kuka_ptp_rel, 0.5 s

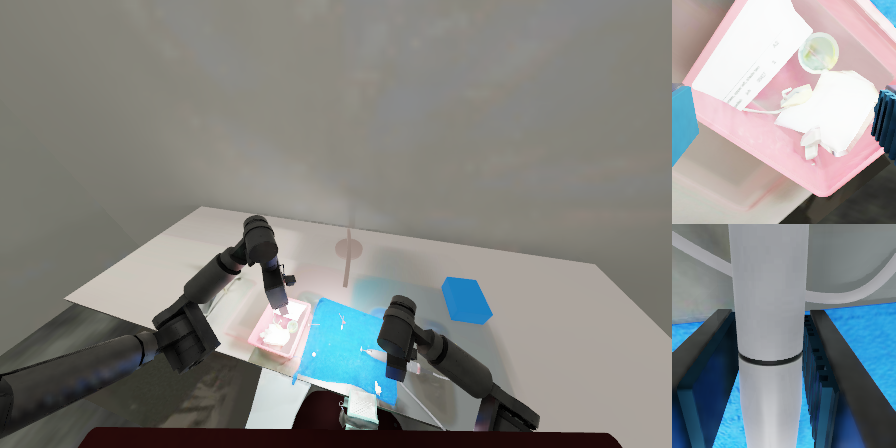R joints 124 -103 36 84 21 -119 -12, 250 -158 20, -3 -9 -99, -96 29 1, 25. L joints -130 -96 140 -94 -31 123 4, 374 189 146, 0 1 -100, -92 -40 0, 74. Torso joints 194. Base. Camera 56 1 701, 78 2 -62, 1 -100 -2

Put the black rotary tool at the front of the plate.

R: PTP_REL {A1 1.49, A2 -0.99, A3 1.41, A4 3.45, A5 0.73, A6 -5.36, A7 0.92}
R: GRIP(0.0)
